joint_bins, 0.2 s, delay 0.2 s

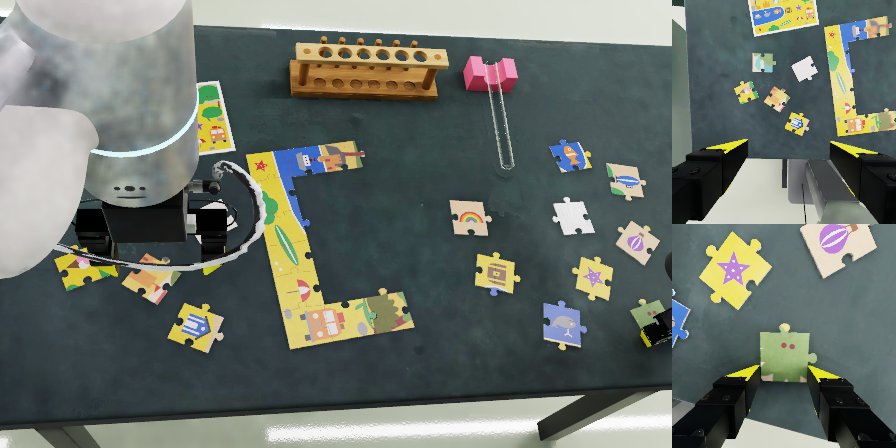R joints 45 -7 -59 148 -67 46 29, 435 -417 12, 0 0 -100, 30 -96 0, 52. L joints -28 -14 21 111 43 21 -29, 461 273 190, 0 -1 -100, 1 -100 1, 85. Camera 145 206 850, 48 -16 -86, -7 -99 15

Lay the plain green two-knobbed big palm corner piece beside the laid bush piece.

134 136 131 127 131 115 127 136 146 101 129 100 115 121 148 255
